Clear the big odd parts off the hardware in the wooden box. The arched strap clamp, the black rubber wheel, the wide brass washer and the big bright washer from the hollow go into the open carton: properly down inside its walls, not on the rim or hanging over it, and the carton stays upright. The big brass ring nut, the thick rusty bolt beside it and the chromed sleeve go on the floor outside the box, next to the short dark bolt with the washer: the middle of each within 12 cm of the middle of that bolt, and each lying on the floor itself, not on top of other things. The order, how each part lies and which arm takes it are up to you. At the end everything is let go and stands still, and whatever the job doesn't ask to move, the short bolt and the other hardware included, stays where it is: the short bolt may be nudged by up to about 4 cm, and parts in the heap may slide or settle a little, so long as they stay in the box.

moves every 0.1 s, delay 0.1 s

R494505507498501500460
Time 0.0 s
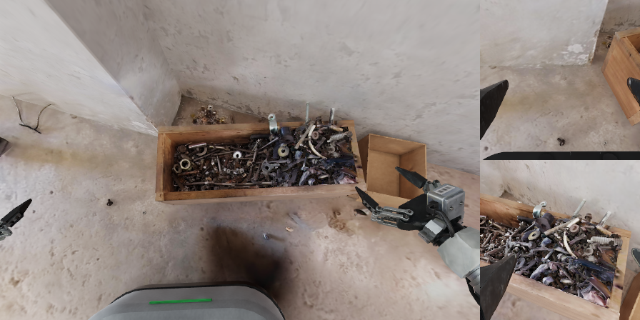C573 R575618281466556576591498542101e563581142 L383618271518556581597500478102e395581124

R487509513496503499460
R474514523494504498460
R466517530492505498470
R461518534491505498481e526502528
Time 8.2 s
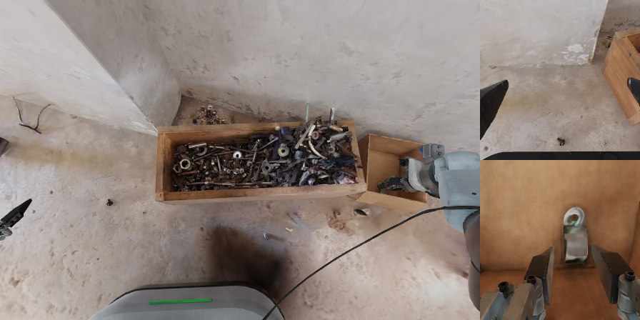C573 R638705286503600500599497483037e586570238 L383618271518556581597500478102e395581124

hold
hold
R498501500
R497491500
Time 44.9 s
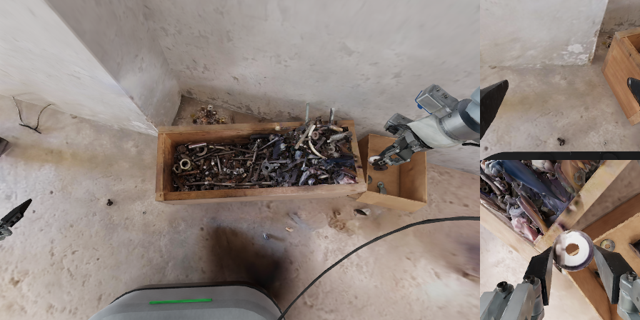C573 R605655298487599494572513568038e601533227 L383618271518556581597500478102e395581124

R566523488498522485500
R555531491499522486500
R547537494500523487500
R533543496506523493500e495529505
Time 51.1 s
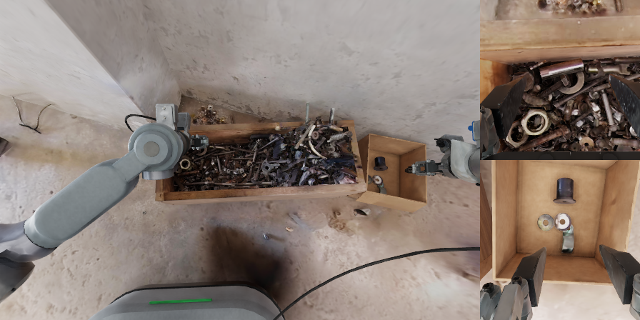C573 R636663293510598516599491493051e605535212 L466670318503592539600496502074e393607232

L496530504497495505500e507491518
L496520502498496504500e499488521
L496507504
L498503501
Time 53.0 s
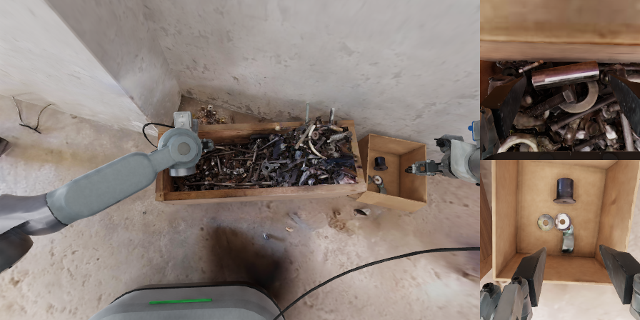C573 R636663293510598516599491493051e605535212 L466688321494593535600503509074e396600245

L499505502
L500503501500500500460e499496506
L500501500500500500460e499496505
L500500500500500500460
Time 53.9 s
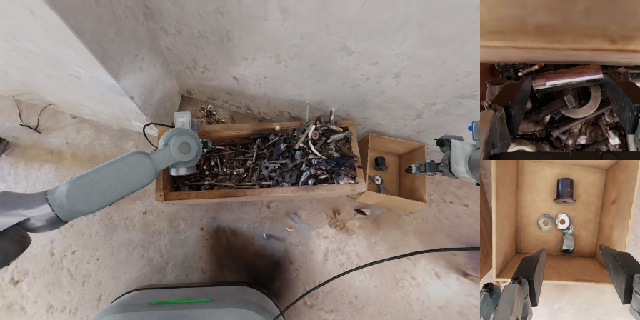C573 R636663293510598516599491493051e605535212 L465689321493593535599503510063e396599246

L502481498501501499490
L503478499501502498490
L502467499502505496490
L502456501503507494490
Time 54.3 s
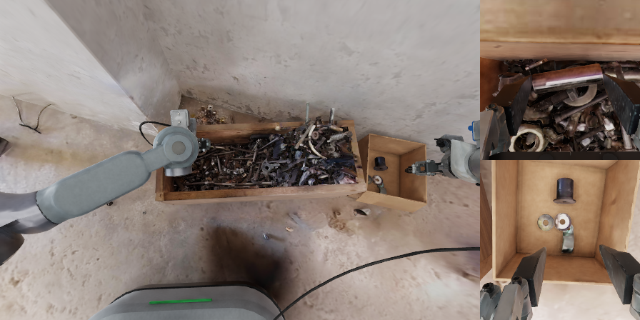C573 R636663293510598516599491493051e605535212 L465682320496593536600502507063e391597246

L499443498505511491490e456480500
L496436494506513489490e447475496
L476450482504509494490
L464466470501504498490
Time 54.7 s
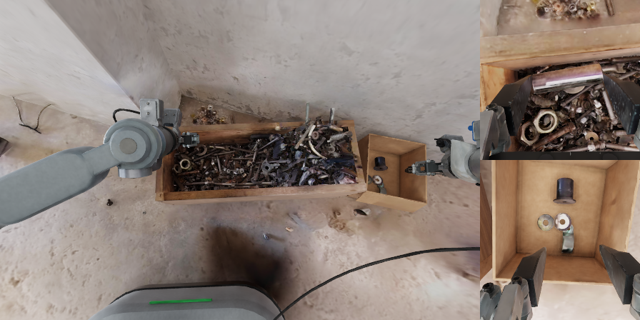C573 R636663293510598516599491493051e605535212 L461662318511591540599491494063e374590244

L455484463499502501490
L452493462
L451498461499501501490
L450499461498501501490e456470462
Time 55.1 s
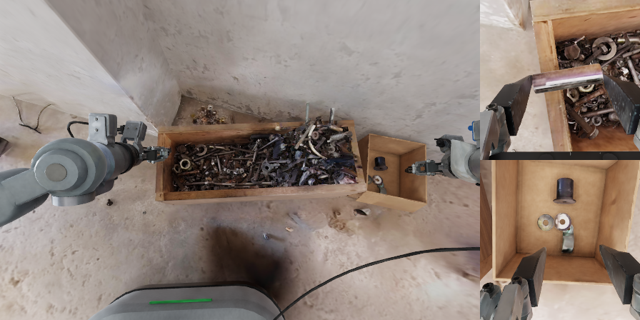C573 R636663293510598516599491493051e605535212 L442656304511591539599492492063e354582231

L451497462e459465460
L448498461499500502490
L449500459498500502490
L451499461498501501490
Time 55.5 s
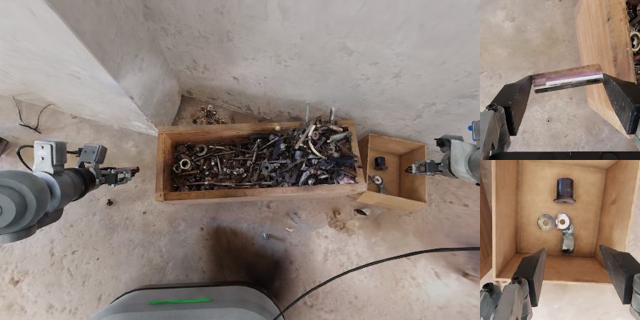C573 R636663293510598516599491493051e605535212 L420656289509592537599494492063e337567214

L448500461498501502490
L448501460
L448501459498500502490
L447502459497500502490
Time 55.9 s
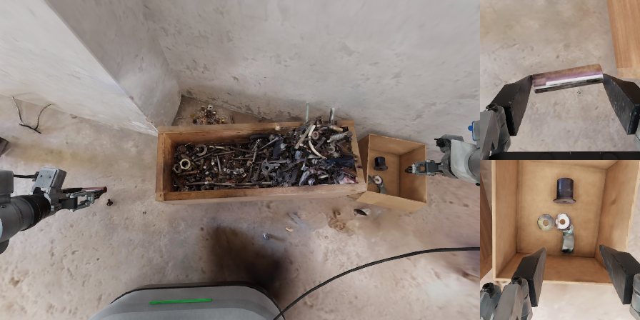C573 R636663293510598516599491493051e605535212 L401655276508593536599495491063e328549199

L453515464497500502490
L455530466497500503490
L471550476497500502490
L483562487497499503490
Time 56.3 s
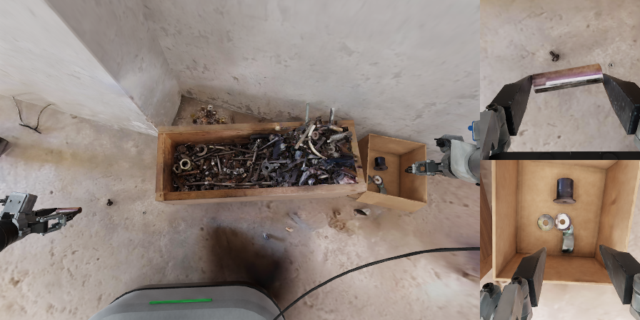C573 R636663293510598516599491493051e605535212 L382661262506594534599497490063e326532189

L495568494497499502490
L495567496498499502490
L494564497e512553503
L495562496e514551498
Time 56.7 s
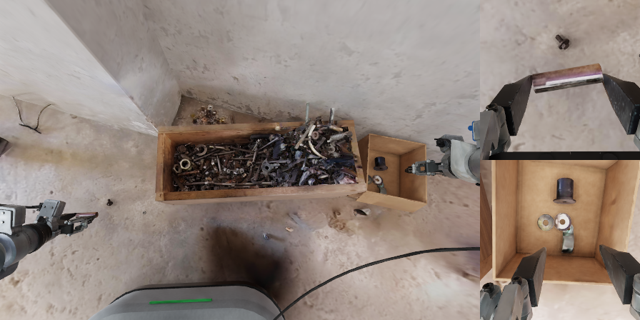C573 R636663293510598516599491493051e605535212 L379686260504595531600499491063e328549195

L494550497
L493538499
L494525501
L497518498
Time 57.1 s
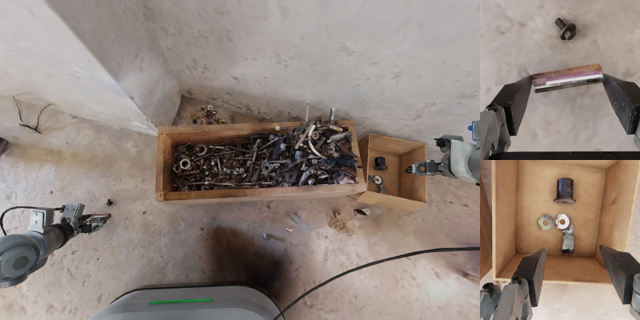C573 R636663293510598516599491493051e605535212 L379707260503595531600500491063e333566196

L498512498
L499511499
L499507498499501500514
L500503498499501500514
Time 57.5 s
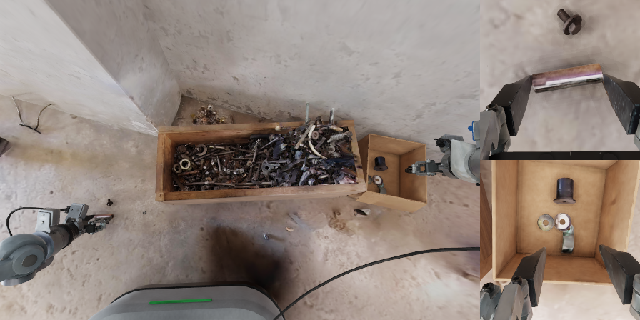C573 R636663293510598516599491493051e605535212 L378712259503595531600500491063e335569196

L499501500500500501512
hold
hold
hold
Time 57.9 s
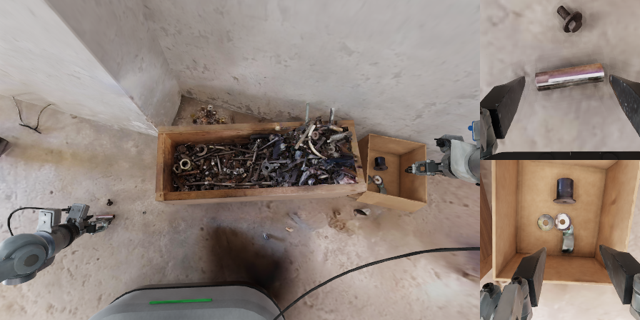C573 R636663293510598516599491493051e605535212 L378712259502595530600501491076e335569196

hold
L500490499
L500480499
L501466500500501501500
L503457502500503503500
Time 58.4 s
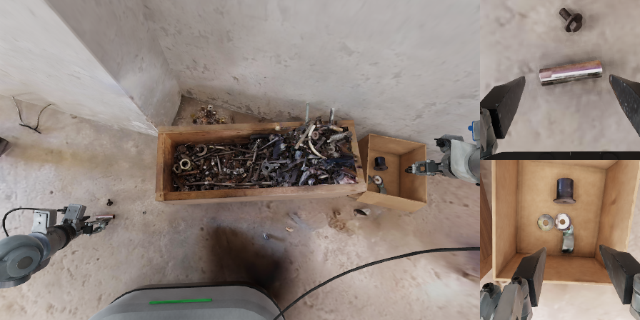C573 R636663293510598516599491493051e605535212 L377707258501595530600502491076e333565196

L504443504501504505500
L506434504501504506500
L508430504501505506500
L509429504501505505500
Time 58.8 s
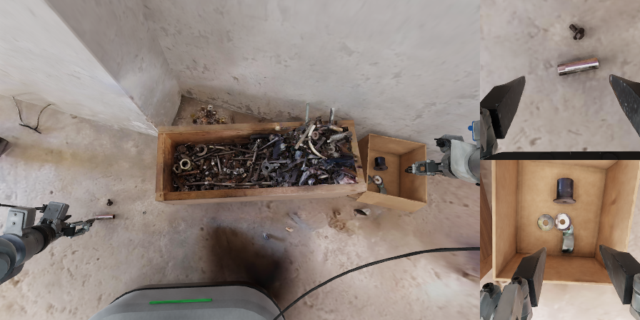C573 R636663293510598516599491493051e605535212 L376685258493595530598511486076e329552194

L516432507501507506460
L525435511501509507460
L547456519500516503464
L560475526499523501483
